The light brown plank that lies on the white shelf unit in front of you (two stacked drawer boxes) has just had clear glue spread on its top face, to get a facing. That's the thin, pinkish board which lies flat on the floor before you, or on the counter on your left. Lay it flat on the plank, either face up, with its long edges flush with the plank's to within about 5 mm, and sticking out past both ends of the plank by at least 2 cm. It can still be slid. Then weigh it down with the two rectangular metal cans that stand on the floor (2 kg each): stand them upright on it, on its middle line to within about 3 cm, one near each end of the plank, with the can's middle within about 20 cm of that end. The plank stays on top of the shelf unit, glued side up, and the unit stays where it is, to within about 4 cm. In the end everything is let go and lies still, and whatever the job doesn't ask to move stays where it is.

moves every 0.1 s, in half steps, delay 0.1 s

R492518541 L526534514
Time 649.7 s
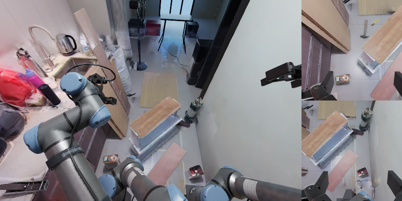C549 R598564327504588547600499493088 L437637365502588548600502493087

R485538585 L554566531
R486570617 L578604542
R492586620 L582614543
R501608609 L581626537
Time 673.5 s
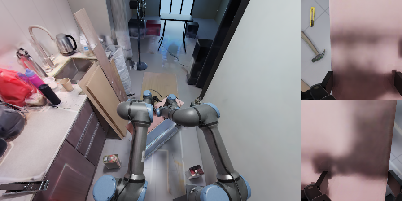C549 R535789445479598495564511424088 L512789464523597506565489425088

R489498506 L509510491
R489498506 L509508491
R489496506 L510508489
R489496506 L510508489
R489496506 L510508489
R489496506 L510508489
R489496506 L510508489
R489494506 L510508489
R489496506 L510508489
R489496506 L510508489
R489496506 L510508489
R489494506 L510508489
R491494503 L507508491
R494494499 L507508493
R497494495 L505506495
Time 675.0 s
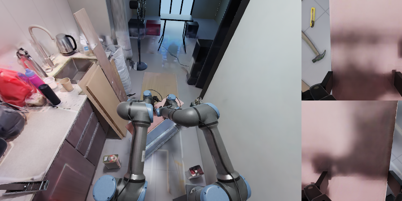C549 R535789446478598496564511424088 L512789465523597506565489425088

R501494492 L502506498
R503494492 L495504503
R507494493 L490502511
R505494497 L490500511
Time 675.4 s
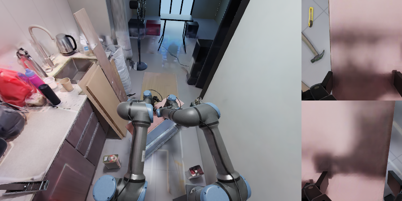C549 R536789444478597496564512424088 L513790465523597505564488424087

R502496500 L493500505
hold
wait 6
R522498516 L476498484
R545496533 L451496466
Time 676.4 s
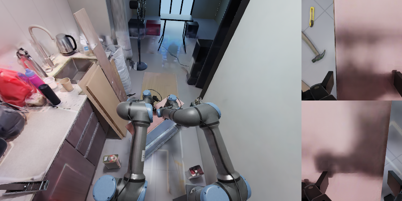C549 R536788444478597496564512424088 L511790465523597505564488424087

R579496555 L420490443
R592502563 L405486433
R598504574 L399490420
R593508577 L401492418
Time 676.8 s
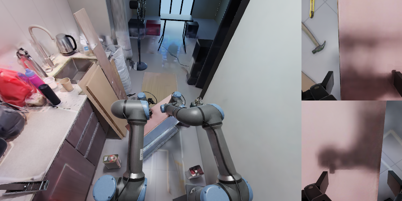C549 R550786455477597497564512424088 L497789454523597504564488424087

R588514584 L410498413
R584518586 L413502410
R568518573 L429504422
R554518557 L443502439
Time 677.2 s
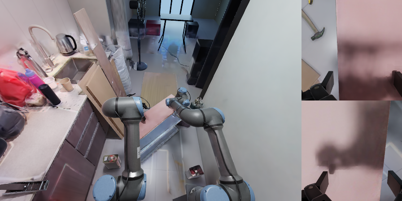C549 R566787471478597497564512424088 L480790438523597505564488424087

R528514529 L470500469
R511512510 L488498488
R499510494
R499508496
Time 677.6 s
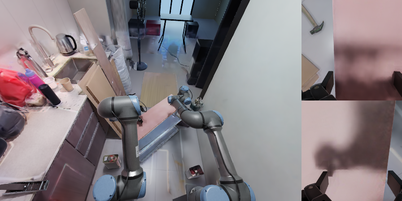C549 R571788477478597497564512424088 L475790432523597505564488424087

R499508496
R499506496
R499506496
R498504498
hold
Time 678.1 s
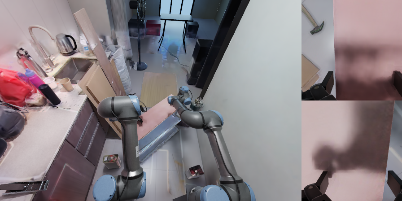C549 R571789476478597496564512424088 L475790432523597505564488424087

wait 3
R500502502 L502500498
R497502504 L503500496
R495500503 L503500494
R495500503 L503502494
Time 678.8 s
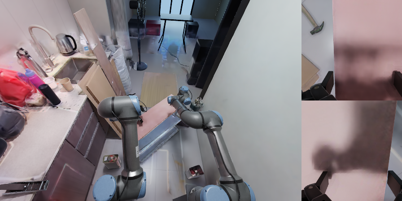C549 R571790477478597496564512424088 L475790432523597505564488424087

R497500504 L505502495
R497500504 L505502495
L503502496
hold
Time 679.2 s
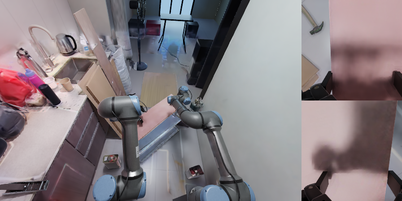C549 R570790477478597496564512424088 L476790431523597505564489424087

hold
hold
L501500496
L503500494
L503500494
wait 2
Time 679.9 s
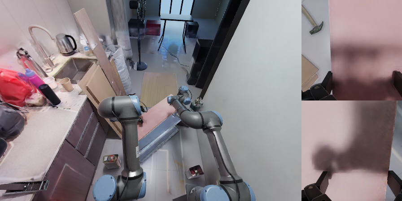C549 R570790477478597496564512424088 L476790431523597505564489424087

hold
R505498493 L495498505
R512494488 L490496513
R525476471 L479470505
R536456461 L471446491
R551448431 L449436474
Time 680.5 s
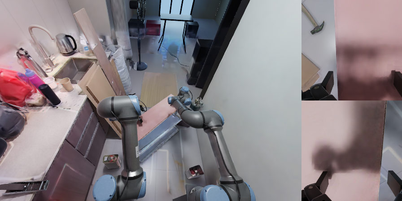C549 R572788473478597496564511424088 L474787431523597505564488424087

R561454408 L430444467
R569474383502502498500 L410466456498510502500
R570488375503506494500 L402482451495520505500
R571508369503510492500 L397506448493532507500
